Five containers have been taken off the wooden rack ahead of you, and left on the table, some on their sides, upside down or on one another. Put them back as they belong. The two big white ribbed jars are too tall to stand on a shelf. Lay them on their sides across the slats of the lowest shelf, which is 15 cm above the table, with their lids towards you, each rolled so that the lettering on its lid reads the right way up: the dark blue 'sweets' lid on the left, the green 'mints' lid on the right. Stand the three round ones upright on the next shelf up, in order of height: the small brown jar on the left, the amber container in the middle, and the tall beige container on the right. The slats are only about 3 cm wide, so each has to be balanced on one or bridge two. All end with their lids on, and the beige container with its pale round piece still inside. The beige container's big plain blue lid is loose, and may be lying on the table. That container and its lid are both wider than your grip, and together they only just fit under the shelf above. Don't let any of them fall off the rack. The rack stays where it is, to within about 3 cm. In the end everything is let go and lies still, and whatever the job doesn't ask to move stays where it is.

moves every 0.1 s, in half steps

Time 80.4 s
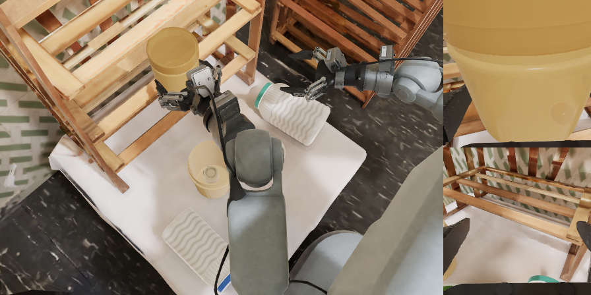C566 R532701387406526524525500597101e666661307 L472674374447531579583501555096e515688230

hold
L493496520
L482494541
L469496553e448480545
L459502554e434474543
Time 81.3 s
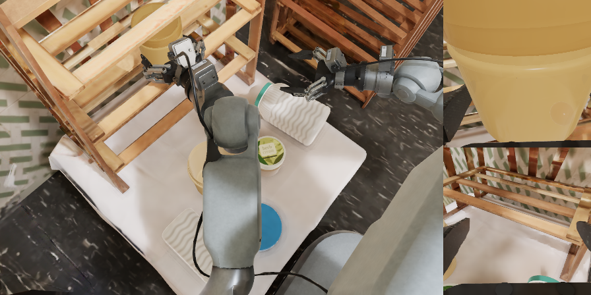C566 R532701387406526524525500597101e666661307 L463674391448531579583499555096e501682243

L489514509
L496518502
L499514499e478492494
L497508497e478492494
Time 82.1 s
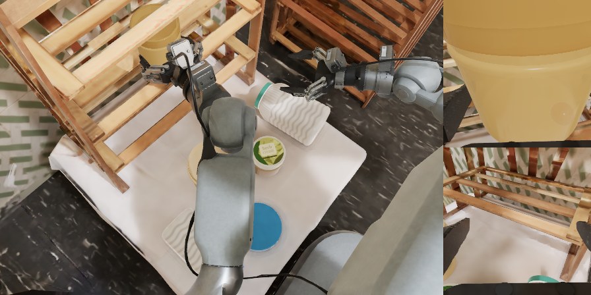C566 R532701387406526524524500597101e666661307 L462676392447530579583500555097e496679243

L499504499
hold
hold
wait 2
L514500478
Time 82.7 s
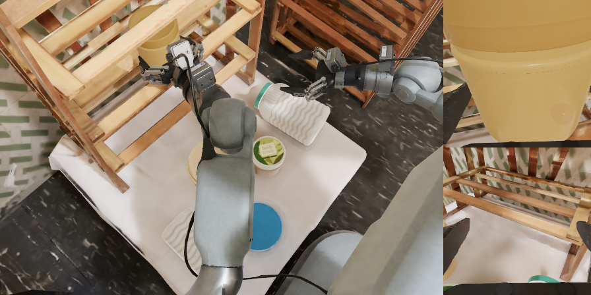C566 R532701387406526524524500597101e666661307 L462676391447530579583500555100e496679241

L530500457
L542500444e486504450
L547498440e478498447
L544494445
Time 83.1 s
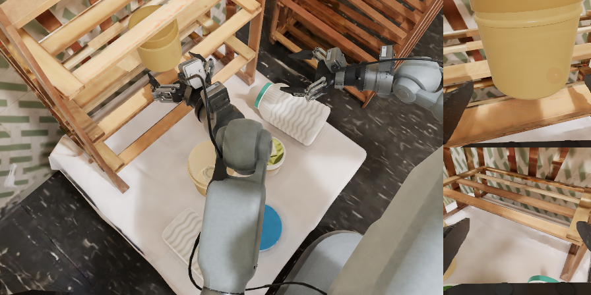C566 R532701387406526524525500597101e666661307 L469677380447530579583501556100e494680232

L542494454
L524496473
L508498491e487494494
Le485492502
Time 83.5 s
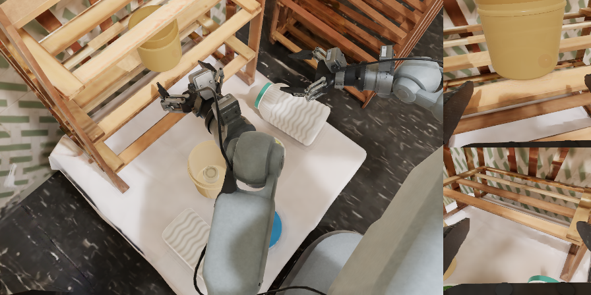C566 R532701387406526524525500597101e666661307 L473677375447530579583500555100e494681227

L500494500
L500496500
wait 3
R507526480 L505500467500502500500
R513550458500502500500 L511502434499504499500
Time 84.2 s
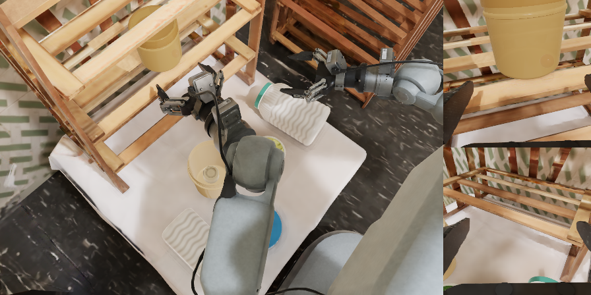C566 R532702385406525524524499597101e666661304 L473677371448530580584501555100e491679222

R529584429496508499500 L512510397499514499500
R537594415496512499500 L509506379499524499500e448444337
R540600404496514496500 L493506367496532499500e437404313
R540598404496514496500 L491500373497540500500
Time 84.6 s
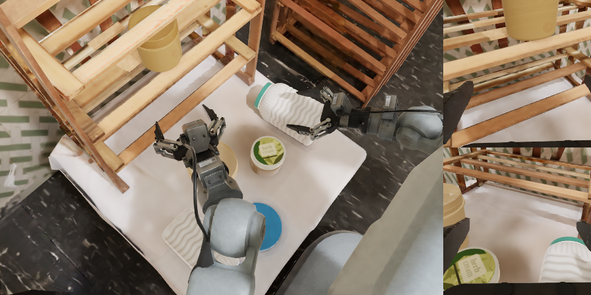C566 R539720369409526531532499595101e665660288 L475679347466533588593500536100e483665191

R538600405494516497500 L477502377496540502500
R535606408494518497500 L473506381494540503500
R523610415496516496500e487502469 L468506380496534502500
R513616426496514496500e486514498 L465512377494530500500
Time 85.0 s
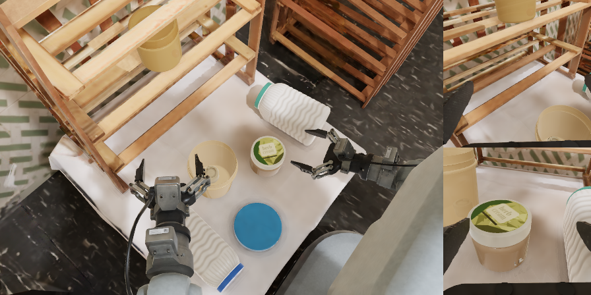C566 R545740352414528542544499590101e661659276 L472679322494534594600499507100e477635164

R497600444497506497500 L472516397494520503500
R486584465 L473514416496508504500
R490546491e488522522 L492510455
R498518496e502506521 L495508485
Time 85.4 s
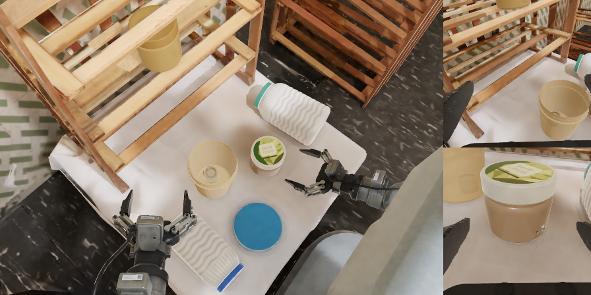C566 R543753347415529544545500589101e657664278 L469681308499536593600501500100e478618156

R501504496
R498502496
hold
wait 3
R478510510
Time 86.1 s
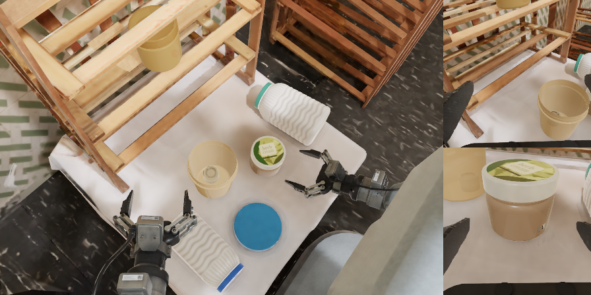C566 R542754347415529543545500589101e657665280 L469681308499536593600501500100e478618156

R454518521
R436518529e473538545
R434520532e472538555
R443518524
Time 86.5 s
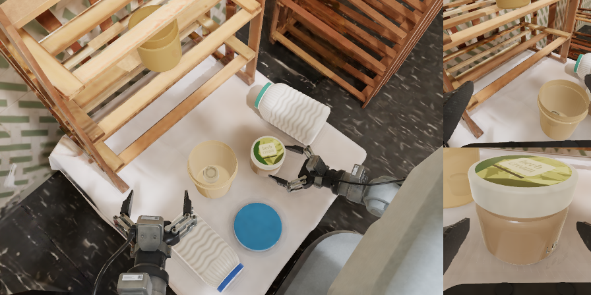C566 R531757352415529543545500589101e652672286 L469681308499536593600501500100e478618156

R454514521
R465512517
R470510516e488514540
R482506508500502500460e499506534
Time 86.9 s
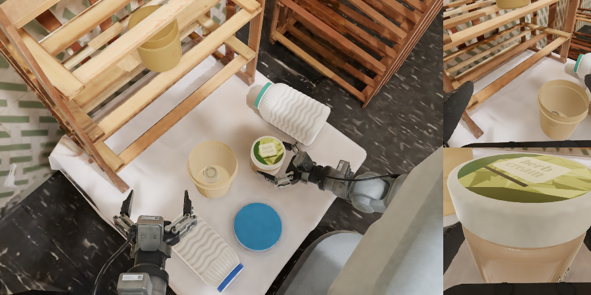C566 R524759356415529544546500589096e648676291 L469681308499536593600501500100e478618156

R493502499500500500460
R500502494499498499460
R501502499499498499460
R501502499500500500460
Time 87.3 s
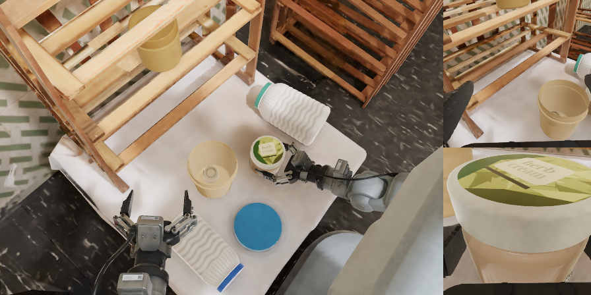C566 R524759356415529544546500589092e648676293 L469681308499536593600501500100e478618156

hold
hold
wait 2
R490470502499496501490
R479438505496492504490
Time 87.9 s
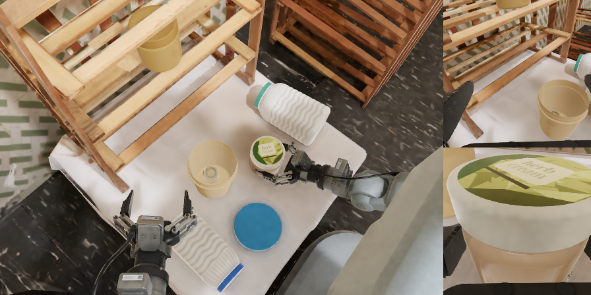C566 R523757355414530542544502590092e649675295 L469681308499536593600501500100e478618156

R460394520494484513490
R448370534492478517490e532480569
R444360541498482517490
R439360534501484517490
